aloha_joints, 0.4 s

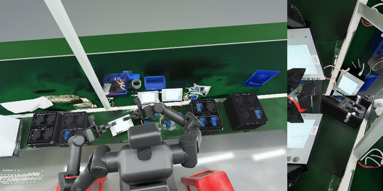R joints -40 -28 55 -97 -102 50 -23, 381 120 118, 8 75 -65, 48 -60 -64, 82. L joints 25 41 23 -122 96 64 13, 342 237 120, 50 -56 -66, -5 -78 62, 83. Camera -118 0 1409, 48 -3 -88, -10 -100 -2
[0.440, 0.710, 0.393, -2.134, 1.673, 1.109, 0.233, 0.77, -0.700, -0.481, 0.960, -1.700, -1.786, 0.881, -0.403, 0.76]

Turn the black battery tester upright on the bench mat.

[0.501, 0.680, 0.410, -2.182, 1.635, 1.103, 0.188, 0.74, -0.660, -0.503, 0.966, -1.755, -1.777, 0.870, -0.399, 0.74]
